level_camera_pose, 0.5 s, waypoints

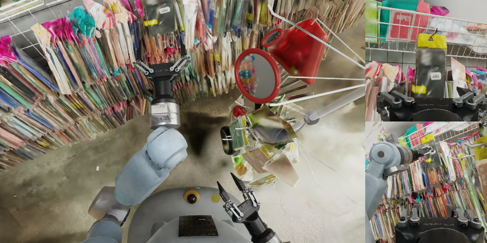R 127 855 15, -52 0 85, 80 34 49, 52. L -59 696 383, -7 0 100, 99 -7 7, 103. Camera 1536, 0 98 22, 100 0 0
R532714254448500585580534549052 L485674346493500600599493507103

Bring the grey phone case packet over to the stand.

R532714254447500585580534549052 L488672346480503598598497520104
